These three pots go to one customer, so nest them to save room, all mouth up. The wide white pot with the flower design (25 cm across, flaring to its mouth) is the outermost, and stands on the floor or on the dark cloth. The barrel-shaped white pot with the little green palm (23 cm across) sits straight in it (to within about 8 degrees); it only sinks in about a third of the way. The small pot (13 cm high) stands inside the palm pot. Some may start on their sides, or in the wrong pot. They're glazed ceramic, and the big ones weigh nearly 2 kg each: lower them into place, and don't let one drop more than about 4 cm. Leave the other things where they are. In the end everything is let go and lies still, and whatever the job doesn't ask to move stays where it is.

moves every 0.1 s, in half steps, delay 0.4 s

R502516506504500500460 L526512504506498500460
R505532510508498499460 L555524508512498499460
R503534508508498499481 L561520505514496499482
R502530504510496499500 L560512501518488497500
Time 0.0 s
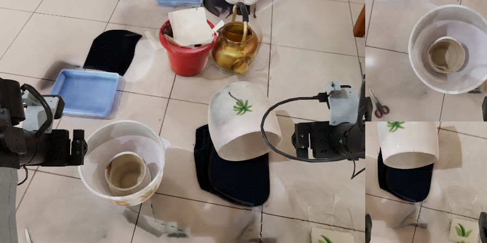C559 R572631317501589546600498502098 L439637320501589545600499501098

R502528506516496499500 L563514505522484498500
R504536506516494499500 L569520506520484496500
R500524502510494499500 L544512502514484497500
R500526504510494499500 L541512505516482497500
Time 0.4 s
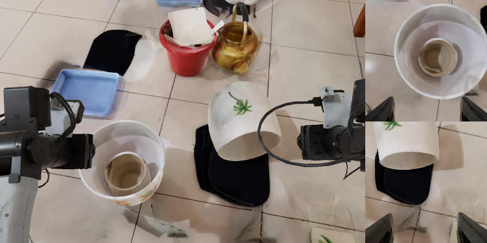C559 R573639320502587549600497503058 L451643322503587550600499497059

R501530510514494499500 L549514508520482496500
R503540508516494501500 L563520507522484496500
R500526504512494501500 L541510505518482497500
R500526504512494501500 L539510507518480497500
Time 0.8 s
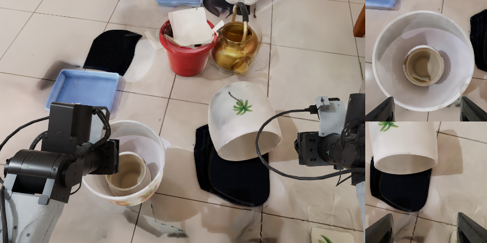C559 R574646322502584554600495504058 L462648323502583556600498498059

R501528510514494499500 L547508512522482496500
R503538510514494499500 L561516511524484496500
R500528506510494499500 L539512509518484497500
R500528506512494499500 L537516511516482497500
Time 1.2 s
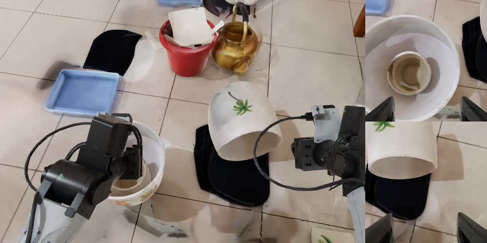C559 R575654324501581558600495505058 L473652324502578562600498500059

R501528510516494499500 L547520516520482496500
R501538510516494499500 L563528515520484498500
R500528504510494501500 L539522511516484499500
R500528506510494501500 L537522515518484499500
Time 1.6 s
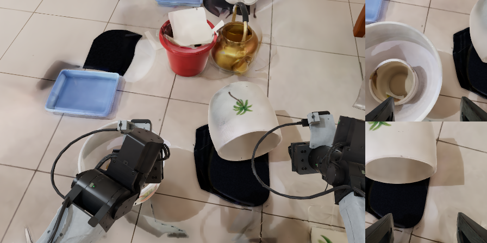C559 R576661326501578563600493506058 L483656325502572570600496502059

R501528512514494499500 L544522519522484496500
R501540512514492499500 L560534517522486498500
R498532506508494499500 L537528511516486501500
R501532508508494501500 L533528513518486499500
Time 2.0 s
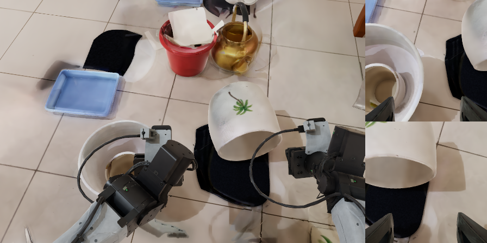C559 R577667328501575567600493507058 L492660327500567574600495504059

R501538516512494501500 L542528519522486496500
R503552516510494501500 L554542520522486498500
R498544506504494502500 L533536511516488501500
R499540508506494502500 L529536514516488501500
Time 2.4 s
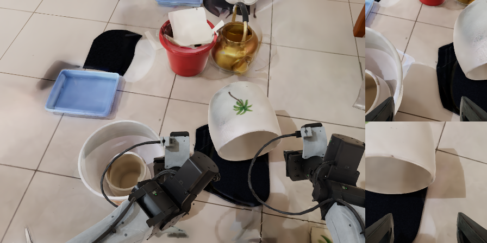C559 R578673330501570572599491508058 L501666329499560580600494506059

R501536516512494499500 L536534519522488498500
R503548516510494499500 L546550522522488498500
R500542506504494502500 L527544512516490503500
R499540508506494502500 L521544514516490503500
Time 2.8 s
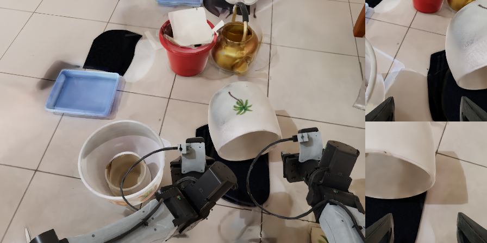C559 R579681332500565576599490508058 L510673332498553585599492508059

R501538516510492499500 L528544520522488500500
R501550518510492499500 L536560521522490502500
R499544508504494502500 L523548512515492507500
R497542508504494502500 L521544514515492507500
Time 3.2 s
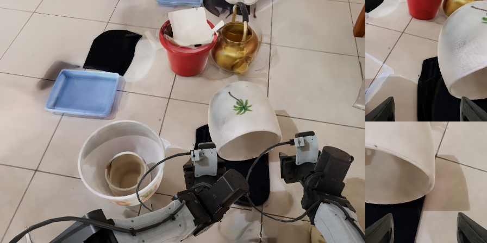C559 R580687335500560580599488509058 L518681335497544590599489509059

R499538518510494501500 L528540524520492500500
R502548520510494501500 L536556527522492502500
R499544508502494502500 L528540520516494505500
R499540510504494502500 L528536522516494505500
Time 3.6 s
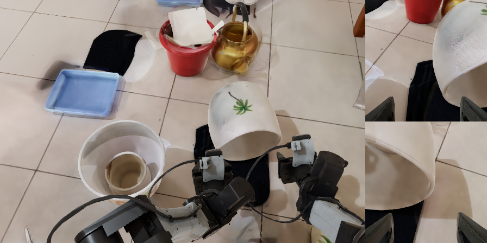C559 R580694339499556583599487510058 L523691338494536593598487511059

R502532520510494499500 L532532527520492500500
R502540520508494499500 L533546529520492502500
R501536516504496502500 L522546520515494507500
R502522520506496500500 L517536517513494507500
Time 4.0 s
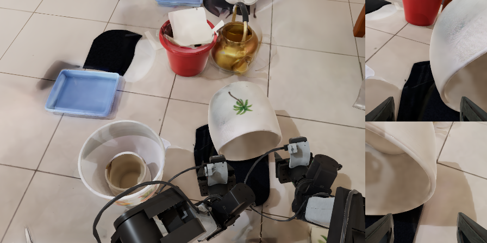C559 R581702343498550587598485511058 L528702342492526596598484512059

R504510522508496499500 L520522518512494503500
R504504524510496499500 L519518516512496501500
R504500524510496499500 L515516513510496501500
R504500522508496499500 L511514511508496503500
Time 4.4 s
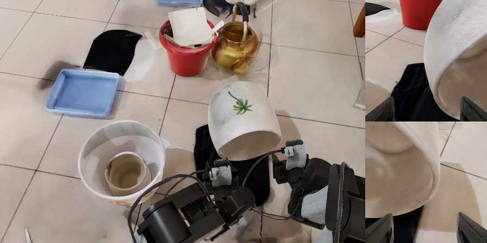C559 R581708344497549587598485512058 L530710345490520598598484513059

R504498520508496499500 L511510511506496502500
R504496520508496499500 L511508511506496500500
R503498518508496499500 L511508511508496497500
R503498518508498499500 L509508511508496497500
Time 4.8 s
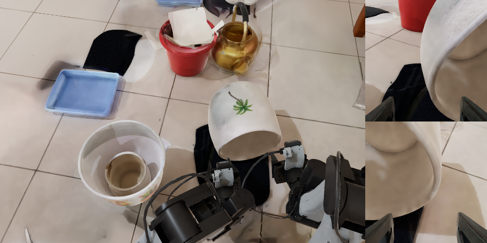C559 R581711346496547588598485513058 L532714347490515598598484513059

R503496516506498500500 L507508509506496500500
R505494514 L507502507
R503490514506498500500 L507496507
R503490512 L505492508
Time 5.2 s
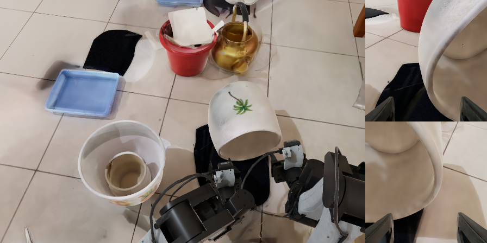C559 R582712347495545589598484513058 L533717348489513599598484513059

R503492512 L505494508
R503490512 L504494506
R503492510 L504496504
R502494506
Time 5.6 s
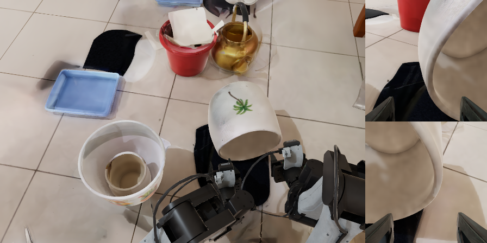C559 R582712348495545589598484513058 L534717348489512599598484513059

hold
hold
hold
hold
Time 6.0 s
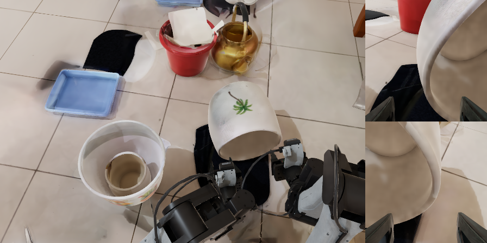C559 R582711349495543590598484514058 L534717348488511599598483514059

R500502526504500502500 L498500526504500502500
R502504548506498502500 L496500548508498503500
R501506556506498503500 L493506557507500507500
R497502534504500504500 L489508543503500510500
R490504527502498506500 L497504534503504508500
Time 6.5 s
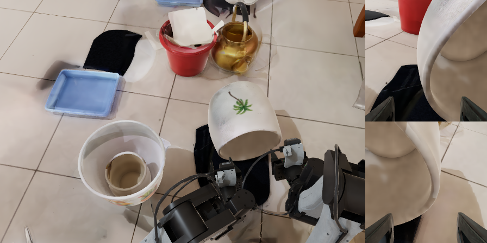C559 R583711352495542591598483513058 L535716350487509599597481514059

R486504527502498506500 L504500530502504506500
R486504531504498504500 L505502532502504506500
R486502527502498504500 L501502532502504506500
R488504523502498504500 L498504528502504504500
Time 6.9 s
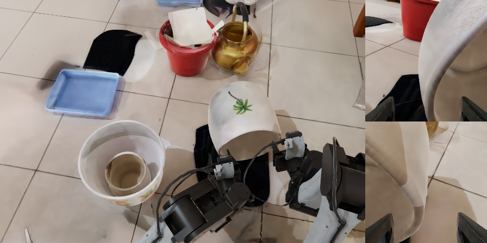C559 R585712357495539592598483512058 L533717356484505599597483516059

R488504521 L500504524502504504500
R487506517 L502502522502504504500
R485504517500498504500 L502502522502506504500
R487504517 L502500522500506504500
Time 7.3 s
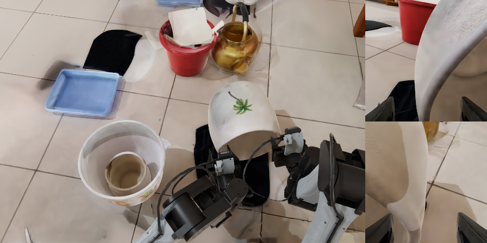C559 R585712362494536593598484512058 L533717360484503599597484517059

R487508511 L501502516
R486506505 L503500512
R486506501 L505502508
R486506501 L505502508
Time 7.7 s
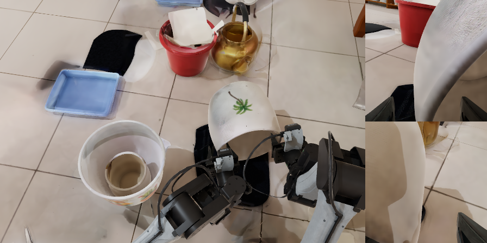C559 R585712365494534594598484512058 L532717363484501599597484516059

R486506501 L505502508
R486506501 L504502506
R490506501 L502504506
R496506500 L500504504
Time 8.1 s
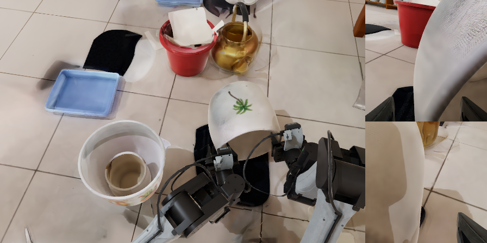C559 R585712366493534594598485512058 L532717364484501599598485516059

hold
hold
hold
hold
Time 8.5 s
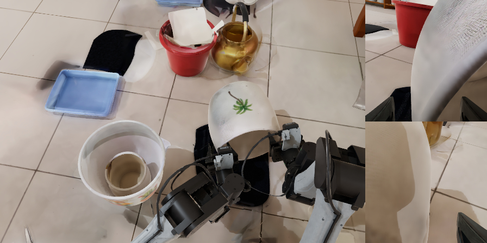C559 R583713366492535593598486514058 L533717364486501599598485514059

hold
R502500500500500500460 L500500498500498500460
R502500500500500500460 L500500498500498500460
R500500500500500500463 L500500500500498500463
R508498499502502498481 L496502498500498500481
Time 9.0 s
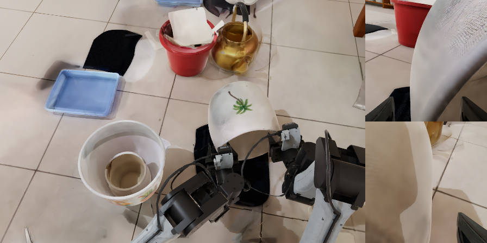C559 R583713366492535593598486514058 L533717365486502599598485514059

R508494499503500494485 L496506496498500504484
R504492500503496492486 L496510494497502506485
R504492500503496492486 L496510494497500506485
R502494500503496492490 L496510494497502506490
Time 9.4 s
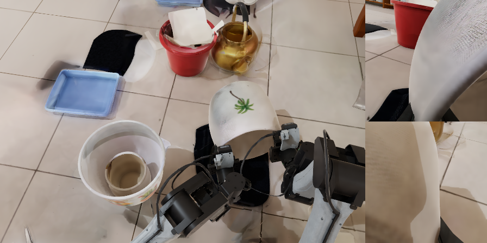C559 R582714366492536593599490513015 L533716365485501599597482515016

R502494500503496492490 L496510494497502506490
R502494500503496492490 L496510494497502506490
R502494500503496492490 L496510494497502508490
R502494500503496492490 L496510494497502508490
R502494500503496492490 L496510494497502508490
R502494500503496492490 L496510494497502508490
R503478512503496490490 L496498500494502504490
R502462522503496488490 L497484506492502499490
R501442542497496486490 L496466520484500495490
R501428556491496485490 L496450530479502492490
R499418564489498483490 L493442541477504488490
R498412568490498481490 L489440543477506486490
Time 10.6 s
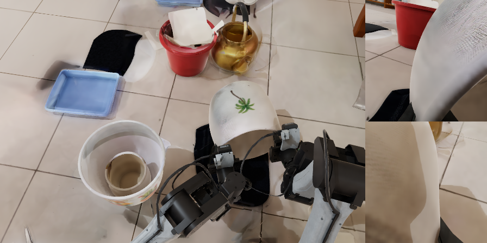C559 R582713367491539592599490514015 L533715366484504599597481517015

R496404575492496481490 L490434549476504482490
R498398578494494480490 L492428551478504482490
R499392584498494480490 L494418555480504482490
R497384589501494482490 L497408558482504481490
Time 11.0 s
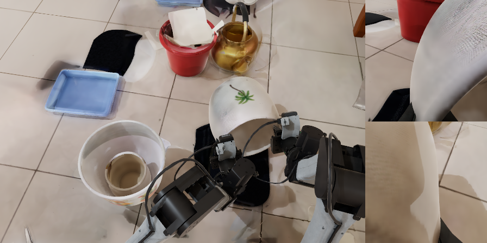C559 R581709373492555583598491515014 L533711371483520596596484521015

R500378592505494484490 L501396560486504481490
R500372598509492485490 L503386564490504481490
R503380582517492487490 L504394550501502484490
R502376578523492488490 L506388546507502483490
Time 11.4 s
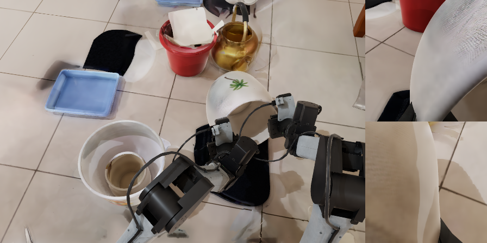C559 R580705380494568573598490517014 L531708377483536592596483524015

R505372582523492490490 L508380548507502485490
R506376576525492492490 L508382544511502485490
R507370580529492492490 L510376547515500485490
R510374571533490491490 L513380539517500487490
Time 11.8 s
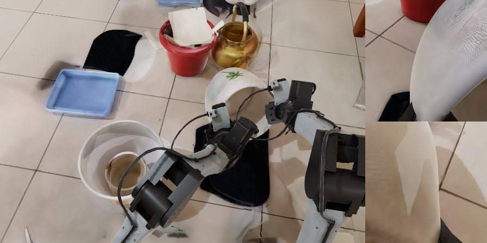C559 R578701386497578563598489519014 L530705383484549586595483527015

R512366577533492491490 L516370547519502484490
R512368569535492491490 L515374541521502484490
R511370565537492491490 L517376537521502486490
R512364569537492489490 L517368541521502486490
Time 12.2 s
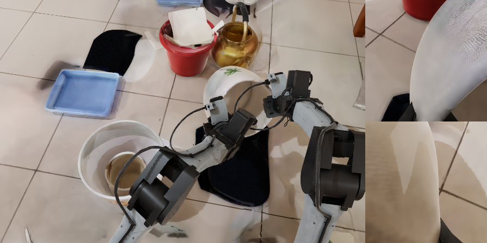C559 R577700389497581559598490520014 L529704386484553583595484528015

R512366567535490491490 L517368539521502486490
R511366565537490491490 L517370537523502486490
R511370561539490491490 L517372531525502488490
R512364567537490491490 L517364539523502486490
